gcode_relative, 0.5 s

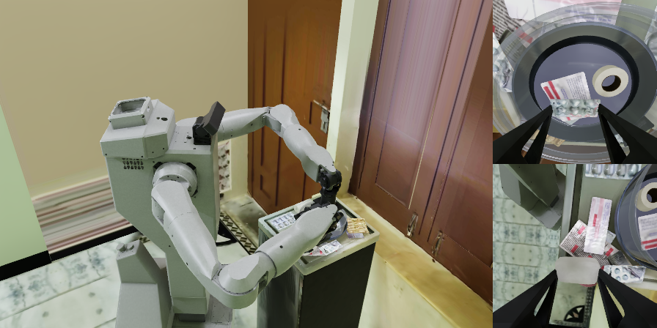R 490 -184 63, -23 26 -94, 75 66 -1, 61. L 571 -11 36, 1 -1 -100, -57 82 -1, 73. Base. Head -6 47. Camera 311 -1475 1309, -3 82 -56, 100 4 0

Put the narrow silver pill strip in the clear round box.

T1 G91 G1 X0.0 Y0.0 Z0.0 A0.0 B0.0 C0.0 S56.7
T2 G91 G1 X0.8 Y1.8 Z-5.3 A0.3 B0.2 C0.1 S88.2
